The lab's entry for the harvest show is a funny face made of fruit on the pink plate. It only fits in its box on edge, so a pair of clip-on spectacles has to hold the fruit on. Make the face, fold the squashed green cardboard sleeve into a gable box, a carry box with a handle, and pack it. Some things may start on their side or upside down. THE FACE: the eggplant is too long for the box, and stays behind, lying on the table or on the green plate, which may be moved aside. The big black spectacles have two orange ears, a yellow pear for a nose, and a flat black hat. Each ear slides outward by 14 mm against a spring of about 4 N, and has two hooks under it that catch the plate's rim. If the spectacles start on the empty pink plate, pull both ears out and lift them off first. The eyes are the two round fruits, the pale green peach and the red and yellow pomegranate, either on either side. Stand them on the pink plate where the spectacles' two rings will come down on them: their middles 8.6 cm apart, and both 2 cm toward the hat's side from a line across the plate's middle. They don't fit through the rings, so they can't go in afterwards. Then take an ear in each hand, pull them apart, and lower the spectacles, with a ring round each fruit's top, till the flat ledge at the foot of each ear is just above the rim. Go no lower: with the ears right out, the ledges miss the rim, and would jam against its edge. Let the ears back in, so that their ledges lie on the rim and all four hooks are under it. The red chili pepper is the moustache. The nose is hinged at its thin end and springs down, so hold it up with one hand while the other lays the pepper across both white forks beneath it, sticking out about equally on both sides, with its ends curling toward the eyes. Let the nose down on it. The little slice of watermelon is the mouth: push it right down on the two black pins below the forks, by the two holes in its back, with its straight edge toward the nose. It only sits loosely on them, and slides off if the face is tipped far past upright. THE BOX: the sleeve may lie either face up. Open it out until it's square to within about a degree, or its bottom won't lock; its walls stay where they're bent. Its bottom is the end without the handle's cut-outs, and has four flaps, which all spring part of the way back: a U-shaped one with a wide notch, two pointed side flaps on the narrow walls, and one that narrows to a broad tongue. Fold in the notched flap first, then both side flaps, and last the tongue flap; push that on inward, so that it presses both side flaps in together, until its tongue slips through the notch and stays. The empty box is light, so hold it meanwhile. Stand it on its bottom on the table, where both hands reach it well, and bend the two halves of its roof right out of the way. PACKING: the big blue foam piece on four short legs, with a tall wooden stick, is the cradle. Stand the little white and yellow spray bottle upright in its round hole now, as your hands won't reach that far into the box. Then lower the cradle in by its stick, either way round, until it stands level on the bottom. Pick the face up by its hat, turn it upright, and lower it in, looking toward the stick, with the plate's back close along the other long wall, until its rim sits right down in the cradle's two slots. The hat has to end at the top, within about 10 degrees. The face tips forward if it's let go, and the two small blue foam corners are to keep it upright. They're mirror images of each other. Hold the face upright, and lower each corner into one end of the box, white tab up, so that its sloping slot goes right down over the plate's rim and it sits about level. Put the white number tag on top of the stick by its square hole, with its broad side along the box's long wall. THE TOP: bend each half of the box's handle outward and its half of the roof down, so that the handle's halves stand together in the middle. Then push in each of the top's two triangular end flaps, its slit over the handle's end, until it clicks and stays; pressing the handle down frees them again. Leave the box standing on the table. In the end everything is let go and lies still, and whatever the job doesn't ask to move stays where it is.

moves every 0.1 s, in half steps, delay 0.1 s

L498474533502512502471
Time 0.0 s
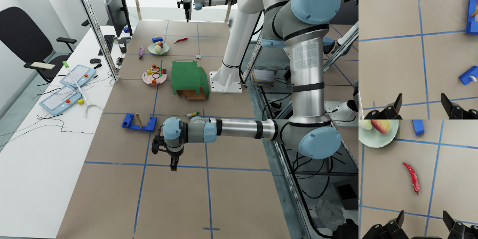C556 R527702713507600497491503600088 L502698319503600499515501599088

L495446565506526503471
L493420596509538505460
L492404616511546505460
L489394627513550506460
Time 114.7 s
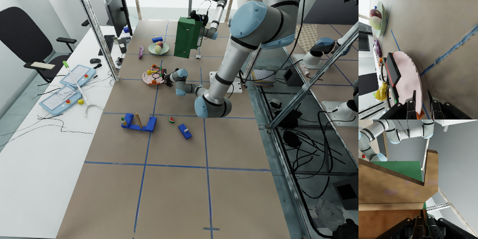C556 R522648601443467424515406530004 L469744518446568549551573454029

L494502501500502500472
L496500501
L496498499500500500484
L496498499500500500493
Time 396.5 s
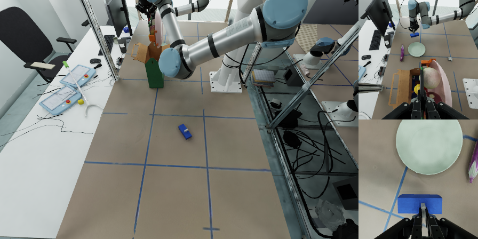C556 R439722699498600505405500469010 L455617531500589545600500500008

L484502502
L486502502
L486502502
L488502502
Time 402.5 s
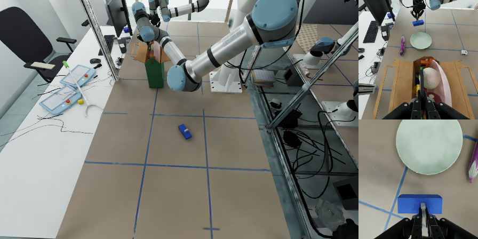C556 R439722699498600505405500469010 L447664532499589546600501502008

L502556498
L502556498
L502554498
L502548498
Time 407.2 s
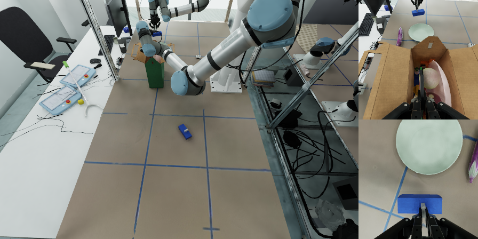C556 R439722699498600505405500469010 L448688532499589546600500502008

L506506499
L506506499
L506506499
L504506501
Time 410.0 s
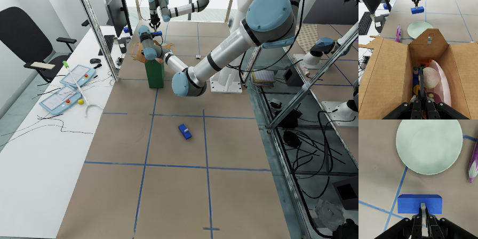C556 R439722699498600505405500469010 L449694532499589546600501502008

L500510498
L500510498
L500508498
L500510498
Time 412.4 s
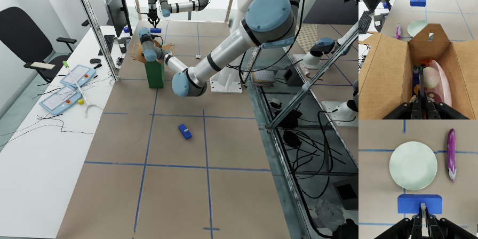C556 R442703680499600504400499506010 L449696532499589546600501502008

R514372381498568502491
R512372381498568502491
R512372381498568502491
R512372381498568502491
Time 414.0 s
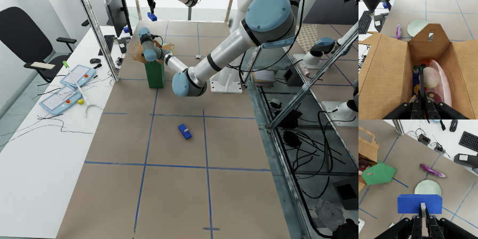C556 R447648628499600501453499588010 L449696532499589546600501502008

R499494496
R500496498
hold
hold
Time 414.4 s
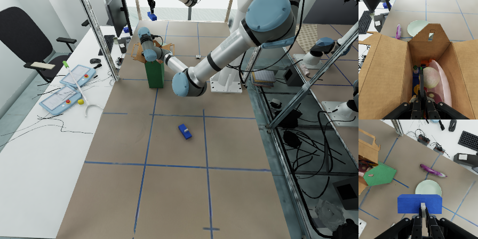C556 R447647627499600501454499589010 L449696532499589546600501502008

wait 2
R499500496500504500491
R499502490500508500491
R498504484498514500491
R498506474498522500491
R497510466498528500491
R496510458498534500491
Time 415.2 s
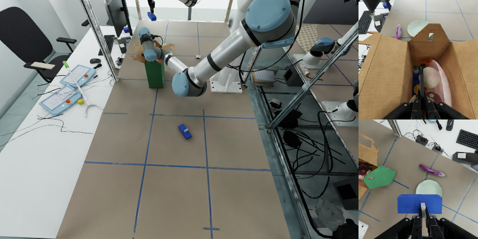C556 R447647625499600501461499592010 L449696532499589546600501502008

R497512450500540500491
R496514444500544500491
R498514438500550500491
R499516432500554500491
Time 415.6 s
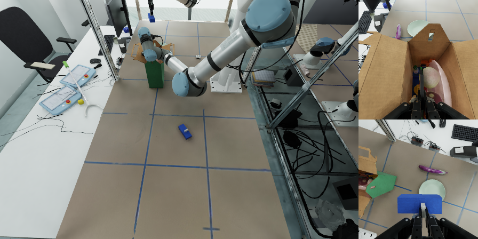C556 R447648620499600501475499597010 L449696532499589546600501502008

R498516426498560500491
R499518421498562500491
R501518417498566500491
R502520413498570500491
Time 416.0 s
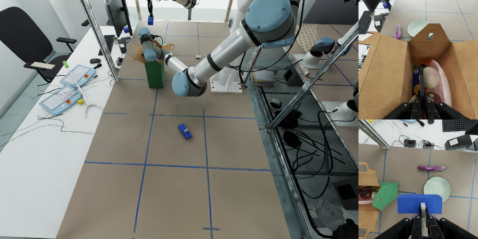C556 R447650612499600501499499600010 L449696532499589546600501502008

R504520411498572500491
R505520406498574500491
R507520404498576500491
R509520402498576498491
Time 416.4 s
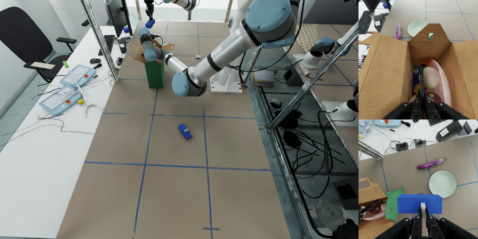C556 R447652601499600500528500596010 L449696532499589546600501502008

R509520402498576498491
R511518402496576499491
R513518401496576499491
R515518401496576499491
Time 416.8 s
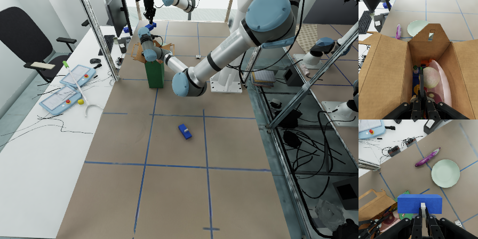C556 R448654590499600499557501582010 L449696532499589546600501502008

R515518403496576499491
R517518405498574498491
R518516409498572498491
R518516411497568496491
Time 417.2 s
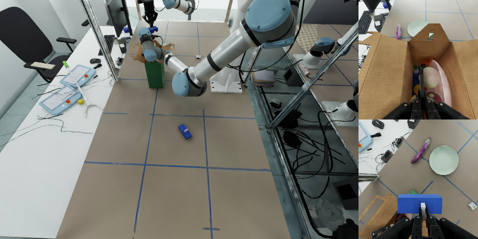C556 R450656578499600498580502560010 L449696532499589546600501502008

R519514415495566497491
R519514419495562497491
R520512425495558497491
R519512431498554498491
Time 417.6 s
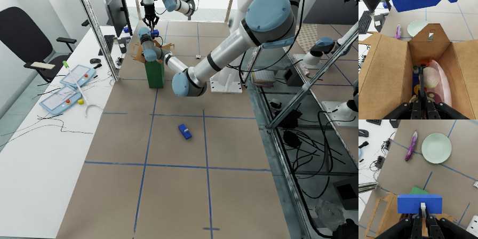C556 R452657568500600497594501535010 L449696532499589546600501502008

R518510437498550498491
R516508443498544498491
R515508449498538498491
R512506458498532498491
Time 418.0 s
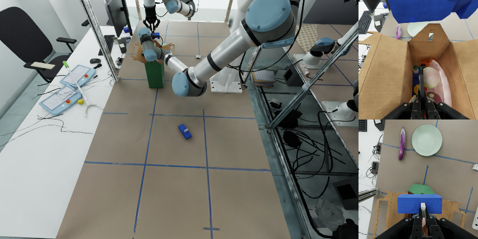C556 R454658561500600496599501514010 L449696532499589546600501502008

R510506466498524498491
R507506475500518498491
R506504483500510498491
R503504490
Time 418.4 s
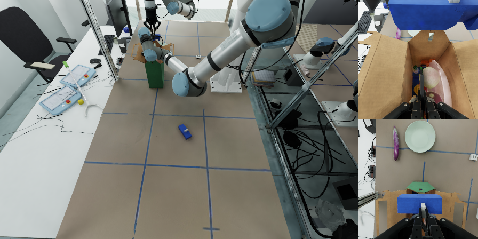C556 R455659556500600495600500503010 L449696532499589546600501502008

R503504494
R501504496
R502504498
hold
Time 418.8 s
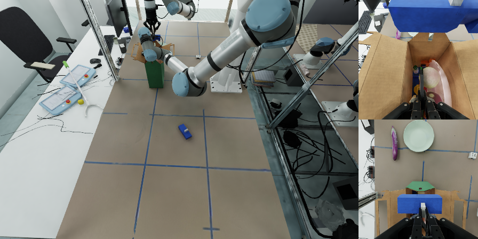C556 R455659555500600495600500501010 L449696532499589546600501502008

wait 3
R502504498
R502504500
R502506500
R500508500
R500508500
R500510502
R500510502
R500510502
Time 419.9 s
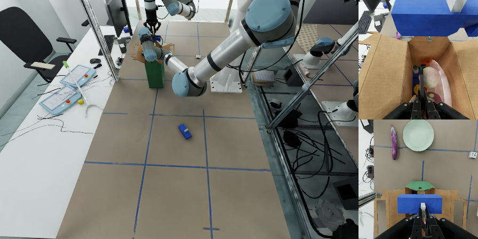C556 R455660555500600495600500501010 L449696532499589546600501502008

R500510502
R498510502
R499510504
R499510504
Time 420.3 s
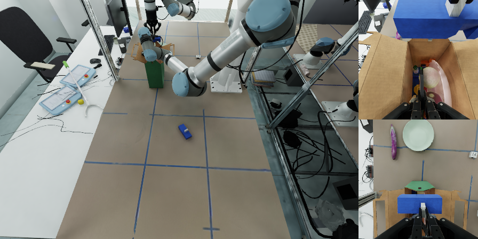C556 R456661555500600495600500501010 L449696532499589546600501502008

R501510504
R500510502
R500510502
R500510502
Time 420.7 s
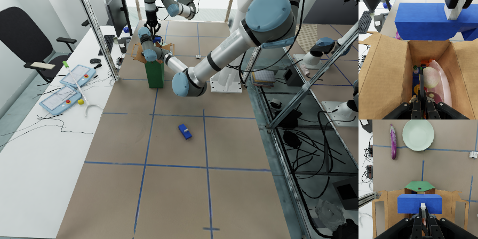C556 R456662555501600495600500501010 L449696532499589546600501502008

R500510502
R500510502
R499510504
R499510504
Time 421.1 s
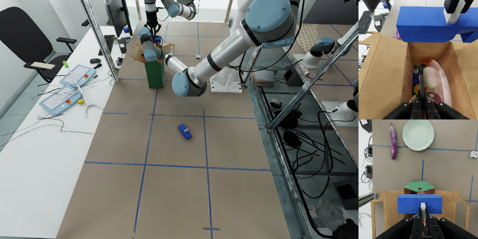C556 R456663555500600495600500501010 L449696532499589546600501502008

R499510504
R500510502
R500510502
R500510502
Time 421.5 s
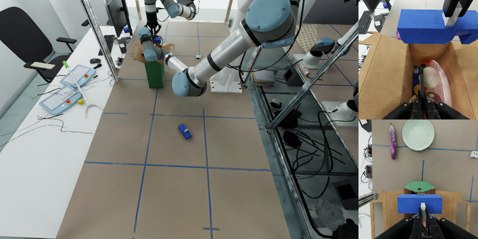C556 R456664555500600495600500501010 L449696532499589546600501502008

R500510502
R498510502
R499510504
R499510504
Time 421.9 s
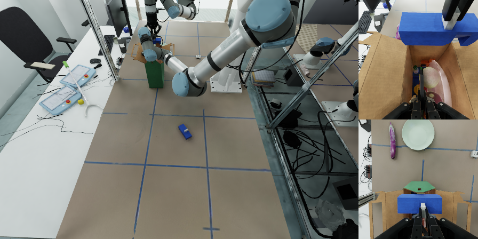C556 R456665555500600495600500501010 L449696532499589546600501502008

R499510504
R500510502
R500510502
R500508502
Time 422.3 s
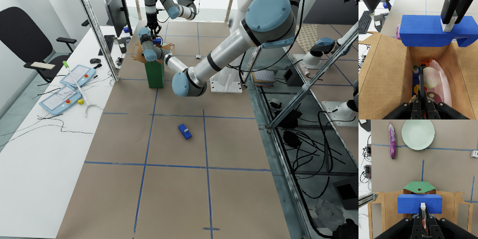C556 R456666555500600495600500501010 L449696532499589546600501502008

R498508502
R498510502
R499510504
R499510504
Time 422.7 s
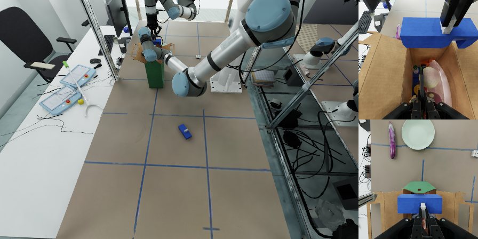C556 R456667555500600495600500501010 L449696532499589546600501502008

R499510504
R500510502
R500510502
R500510502
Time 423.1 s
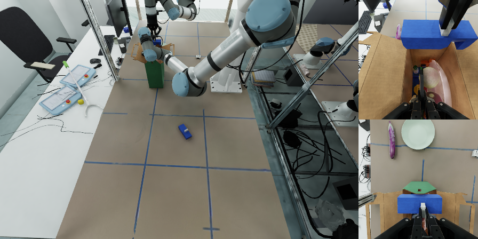C556 R456668555500600495600500501010 L449696532499589546600501502008

R498510502
R498510502
R499510504
R499510504
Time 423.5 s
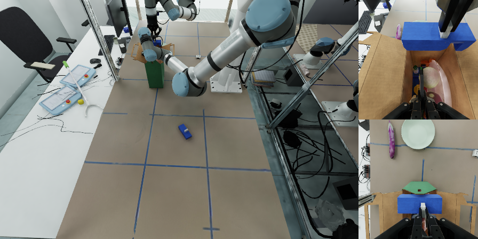C556 R456669555500600495600500501010 L449696532499589546600501502008

R499510504
R498510502
R498510502
R500510502
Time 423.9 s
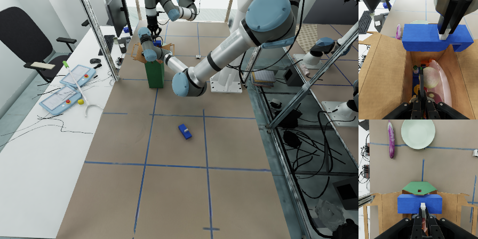C556 R456670555500600495600500501010 L449696532499589546600501502008

R500510502
R500510502
R499510504
R499510504
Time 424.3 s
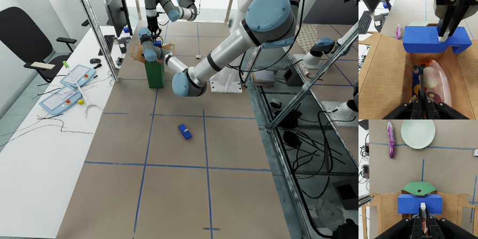C556 R456671555500600495600500501010 L449696532499589546600501502008

R499510504
R498510502
R498510502
R498510502
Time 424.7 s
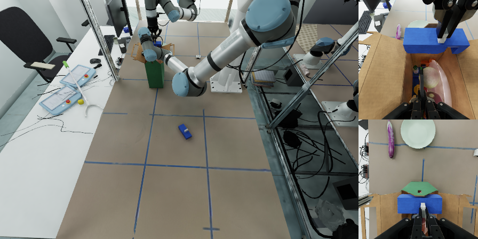C556 R456672555500600495600500501010 L449696532499589546600501502008

R500510502
R500510502
R501510504
R499510504
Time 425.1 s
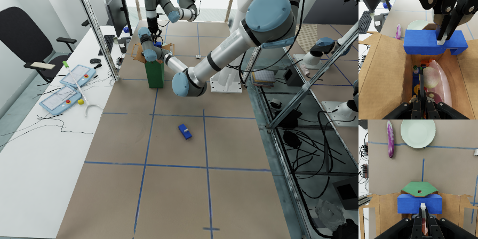C556 R456673555500600495600500501010 L449696532499589546600501502008

R499510504
R498510502
R498510502
R498510502
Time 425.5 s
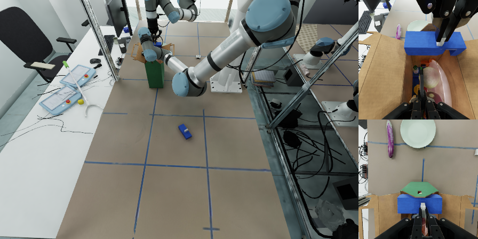C556 R456674555500600495600500501010 L449696532499589546600501502008

R500510502
R501510504
R501510504
R499510504
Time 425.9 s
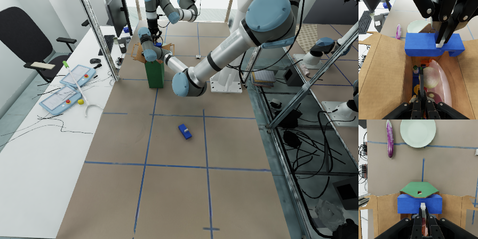C556 R456675555500600495600500501010 L449696532499589546600501502008

R498510502
R498510502
R498510502
R498508502
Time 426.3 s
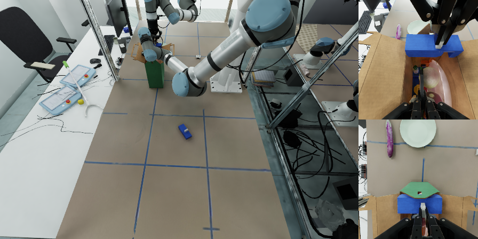C556 R456676555500600495600500501010 L449696532499589546600501502008

R498508502
R501510504
R501510504
R501510504
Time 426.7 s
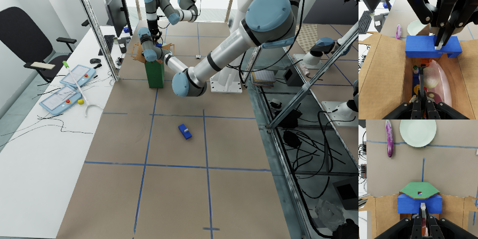C556 R456677555500600495600500501010 L449696532499589546600501502008

R498510502
R498510502
R498510502
R499510504
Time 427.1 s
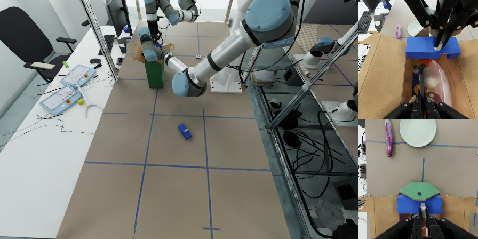C556 R456678555500600495600500501010 L449696532499589546600501502008

R499510504
R501510504
R501510504
R501510504
